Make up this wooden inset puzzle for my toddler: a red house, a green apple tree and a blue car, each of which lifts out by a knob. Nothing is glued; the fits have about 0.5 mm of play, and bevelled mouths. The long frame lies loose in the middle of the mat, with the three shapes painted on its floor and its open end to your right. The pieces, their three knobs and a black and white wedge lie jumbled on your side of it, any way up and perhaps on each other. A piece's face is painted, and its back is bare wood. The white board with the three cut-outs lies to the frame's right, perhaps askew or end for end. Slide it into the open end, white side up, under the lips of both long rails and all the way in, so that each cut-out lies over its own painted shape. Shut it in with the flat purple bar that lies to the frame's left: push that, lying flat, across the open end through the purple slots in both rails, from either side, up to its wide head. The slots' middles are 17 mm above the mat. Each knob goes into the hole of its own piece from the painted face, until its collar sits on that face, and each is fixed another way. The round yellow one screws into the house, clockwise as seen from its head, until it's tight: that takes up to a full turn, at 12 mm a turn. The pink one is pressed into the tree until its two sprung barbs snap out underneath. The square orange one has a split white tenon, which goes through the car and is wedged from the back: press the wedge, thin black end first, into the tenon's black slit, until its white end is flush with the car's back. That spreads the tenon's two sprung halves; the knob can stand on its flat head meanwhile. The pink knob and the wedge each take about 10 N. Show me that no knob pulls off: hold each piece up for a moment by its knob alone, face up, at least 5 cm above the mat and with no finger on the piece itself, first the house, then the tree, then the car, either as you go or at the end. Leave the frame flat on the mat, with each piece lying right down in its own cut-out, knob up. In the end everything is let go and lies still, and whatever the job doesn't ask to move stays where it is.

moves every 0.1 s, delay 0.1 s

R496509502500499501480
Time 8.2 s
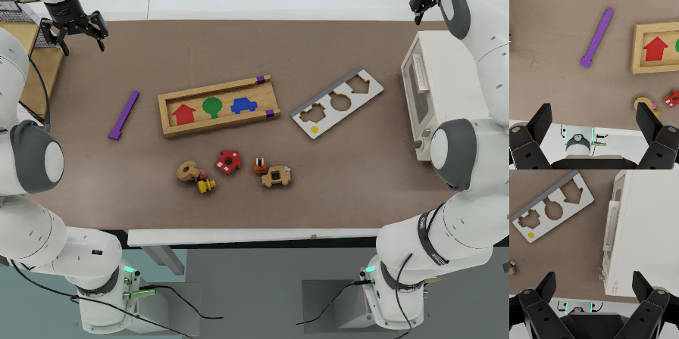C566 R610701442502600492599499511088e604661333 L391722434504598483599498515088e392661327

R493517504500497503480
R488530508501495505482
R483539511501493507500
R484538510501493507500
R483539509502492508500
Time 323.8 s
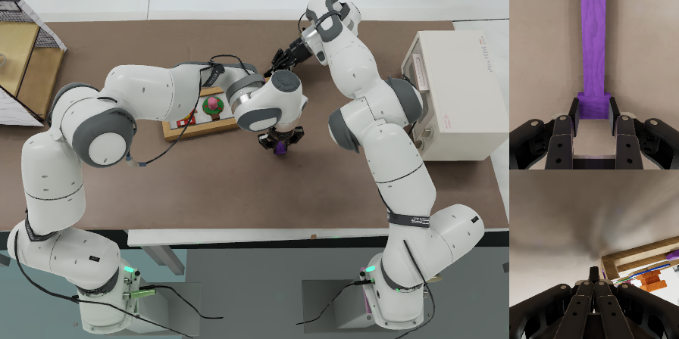C566 R508797474423555469520474405000e571716385 L520797404501600499598499521033e420682359

L492501515
L492501516
L492501516
L492501516
L492501516
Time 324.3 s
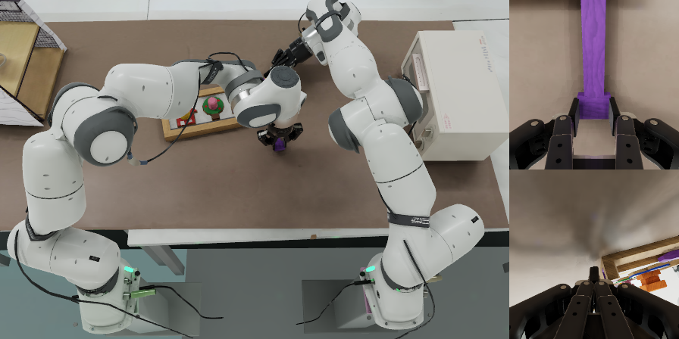C566 R508797474423555469520474406000e571716385 L520797407501600499598499521033e420683360

L492501516
L492501515
L492501516
L492501517
L492501516
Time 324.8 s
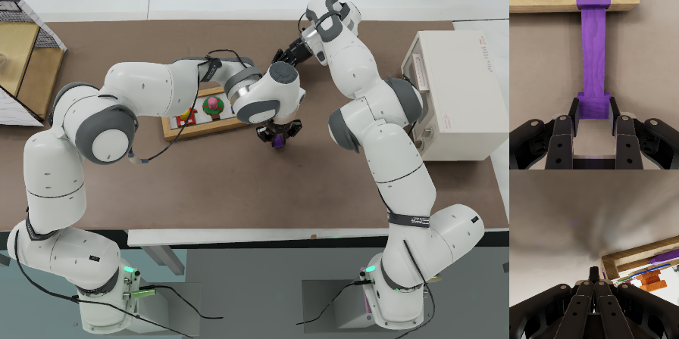C566 R508797474423555468520474406000e571716385 L519797410501600499598499521033e420684361

L492501516
L492501516
L492501516
L492501516
L492501517
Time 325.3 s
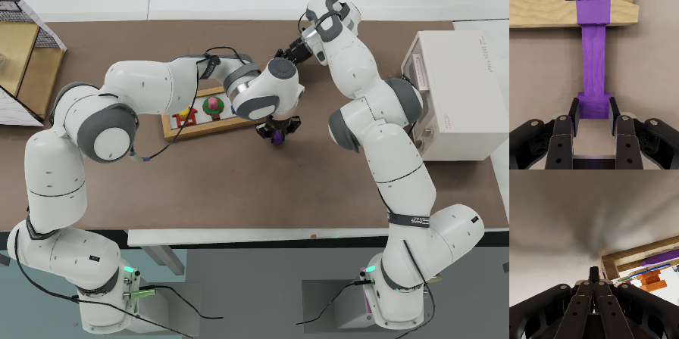C566 R508797474423555468520474406000e571716385 L518797413501600499598499521033e420685362

L492500516
L492500517
L492500517
L492500516
L492501516
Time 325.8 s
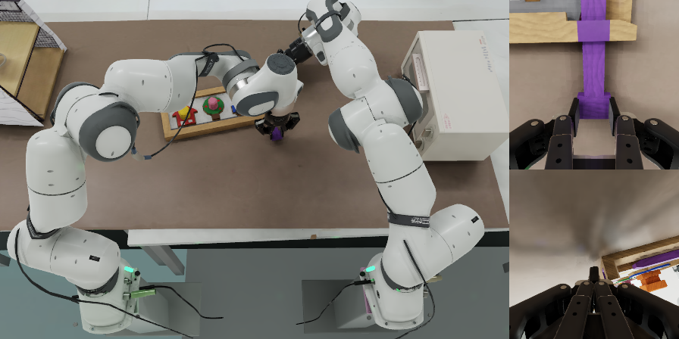C566 R508797473423555468520474406000e571716385 L518797416501600499598499521033e420686363

L492501516
L492501516
L492500513
L493500511
L493500509
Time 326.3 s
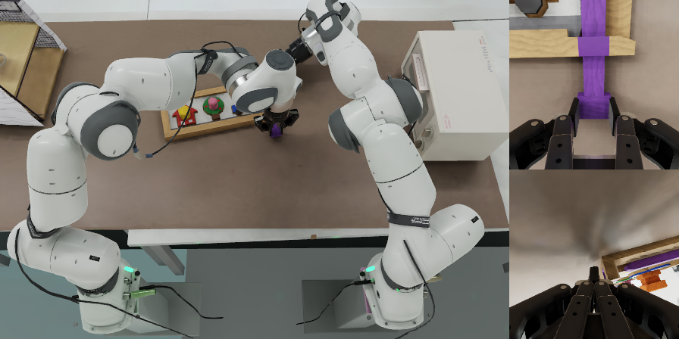C566 R508797473423555468520474406000e571716385 L517797419501600498598499521033e420687364

L493500508
L493500508
L493500508
L493501507
L494501505
L494501503
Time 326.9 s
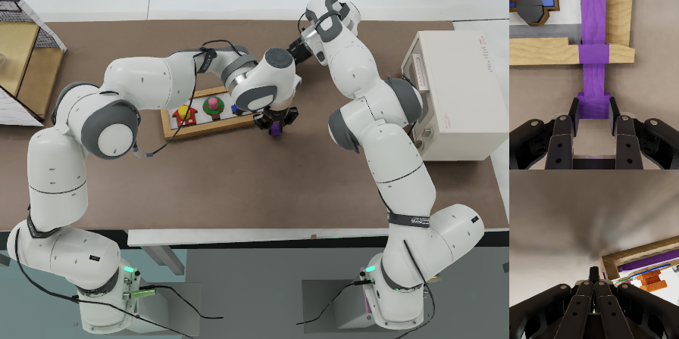C566 R508797473423555468520474406000e571716385 L517797420502600498598499521033e420687364

L495501501
L495501500
L495501500
L495501500
L496501499
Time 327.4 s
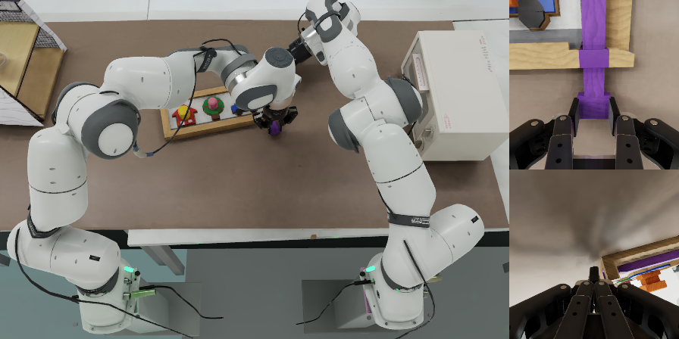C566 R508797473423555468520474406000e571716385 L516797421501600499598499520033e420687364

L497500499
L497500499
L498500499
L498500499
L498500499
L498500499
L498500499
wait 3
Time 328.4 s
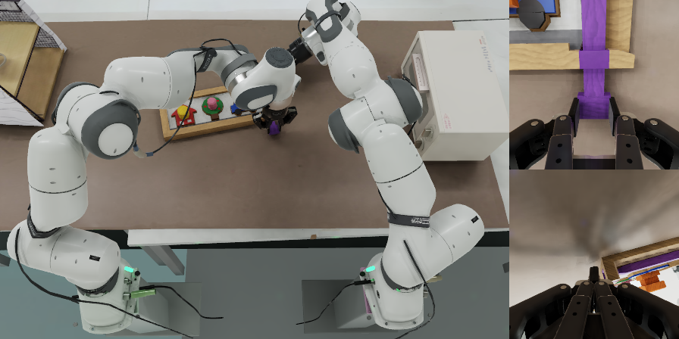C566 R509797473423555468520474406000e571716385 L516797421500600499598500521033e420687364

hold
L500500503
L501500506501498500490
L501500509
L500500511
L500500514
L499500516
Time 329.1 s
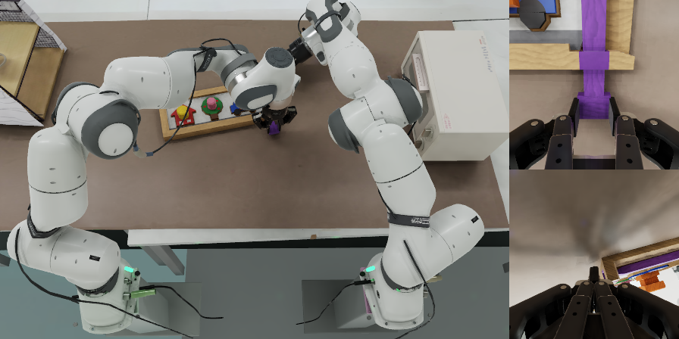C566 R509797473423555468520474406000e571716385 L515797422500600499597500523034e420687365

L500500517
L502500516
L503500516
L505500516
L506500518
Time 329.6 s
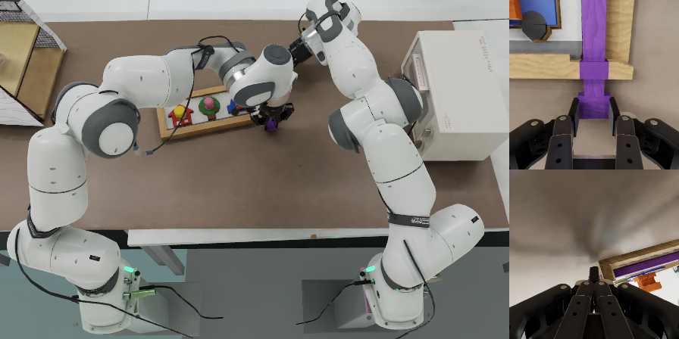C566 R509797474423556469520474405000e571716385 L513797424499600500597502524034e420688365

L506500519
L506500521
R499499499 L506500522500502498490
R499499499 L507500522500503498490
R499499498 L508500522500503497490
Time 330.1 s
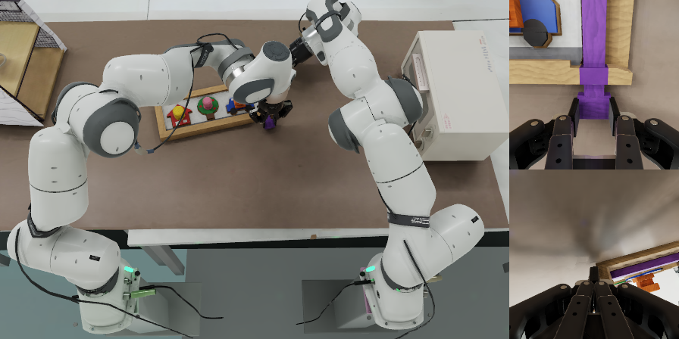C566 R509797474423556469519474405000e571716385 L512797428498600500597502525034e420689366

R499499498 L509500517500503497490
R499499498 L510500512500504497490
R499499499 L512500506500504498490
R499499499 L513500502500504498490
R499499499 L514500499500504498490
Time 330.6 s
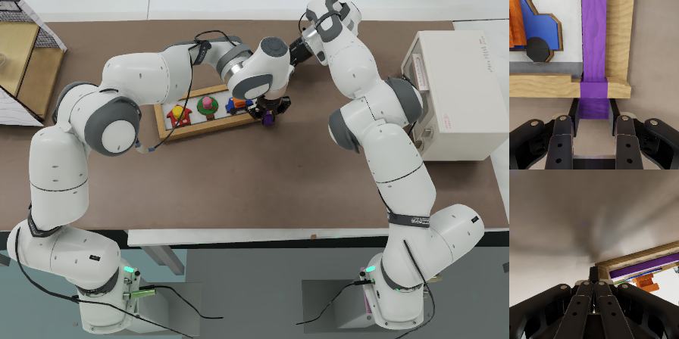C566 R509797474423556469519474405000e571716385 L511797430498600500597502525033e419689367

R499499499 L514500496500504498490
R499499499 L515500494500504498490
R499499499 L515500494500503497490
L515500495500503497490
L515500495500503497490
L515500495500503497490
L515500495500503497490
L515500495500503497490
L515500495500503497490
L514500496500503497490
L514500496500503497490
L514500496500503497490
L514500496500503497514
L514500496500503497514
L514500496500503497514
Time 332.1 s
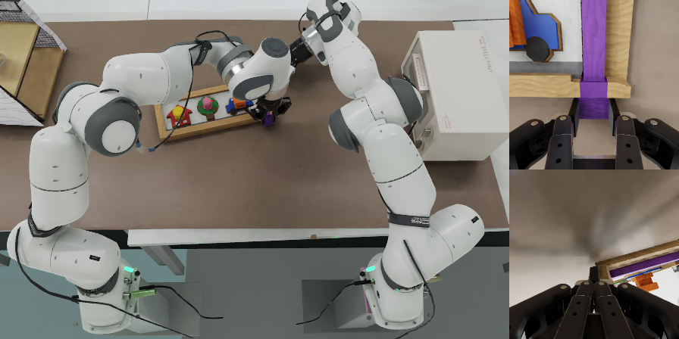C566 R509797474423555468520474406000e571716385 L511797429498600499597502525036e420689366

L513500497500503497509
L507502500
R501500502 L505502502
R501500502 L505501502
R501500502 L504501502
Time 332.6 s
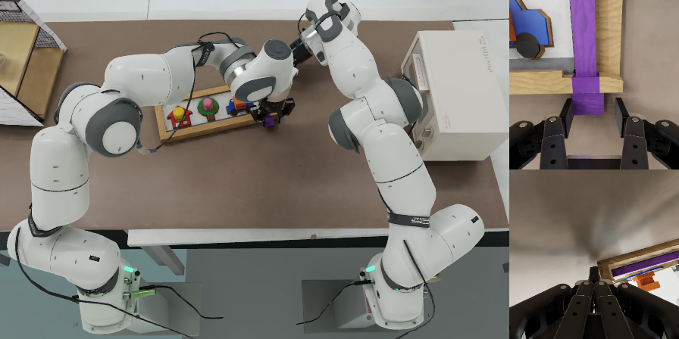C566 R508797473423555468520473406000e571716385 L514797428499600500597501522047e420689366

R501500502 L504501502
R501500502 L504501502
L504501502
L504501502
L504501502
L504494502
L503487502
R500494503 L499473501
R500489505 L495458500
R500489505 L493457499
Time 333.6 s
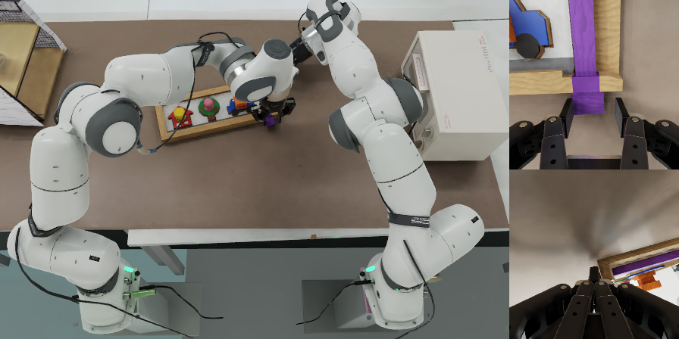C566 R508796474423555468520474405000e571715385 L515795428501600500598499522047e420688365

R503483504501500499500 L476460495
R507479503501500498500 L457469489499499503500
R510475501501499497500 L443476484498499504500
R511481500501499497500 L447484484498499504500
R519486488503497494500 L445485482499499504500
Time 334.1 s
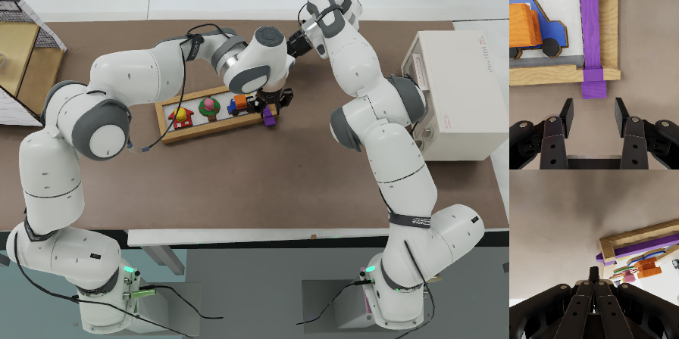C566 R507788476422555470520477405000e572713384 L511785428503600500598497521047e416682361

R527491477505496491500 L444485480500499503500
R534492467507495489500 L440484478500499503500
R529493468507495491500 L447486481500498503500
R530491465508495492500 L444485481501498504500
R534492463510495491500 L443484480501498504500
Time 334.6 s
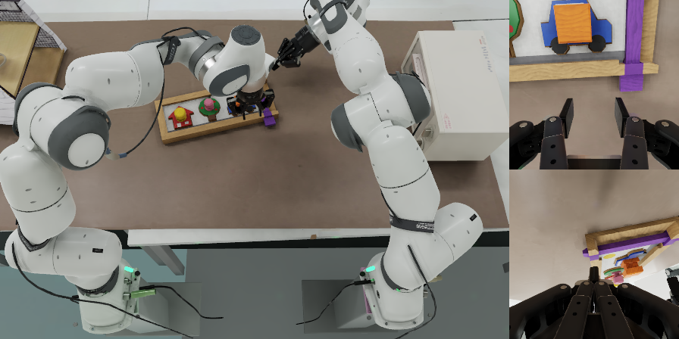C566 R514783472427562471523481404000e571704379 L497781424503600499598497521047e409674352

R539493460511494490500 L439484478501499503500
R532494466509495491500 L447486481501499503500
R532492464509495491500 L444486481501498504500
R534492463509494491500 L443486480501498504500
R539491460510493490500 L440485479501498504500
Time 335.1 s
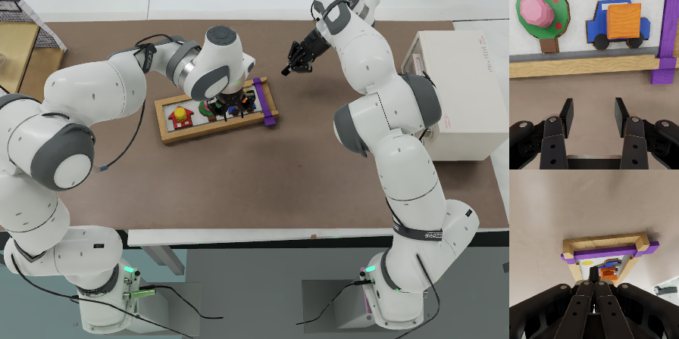C566 R524779462435571474527489404000e570690368 L484777420503600499598497521047e406666339

R532493466508494492500 L448488482501498504500
R533491465509494492500 L446487482502498504500
R535491463509493492500 L445486480501498503500
R539490460510492490500 L441485479501498503500
R531491466508494493500 L448487481501498503500
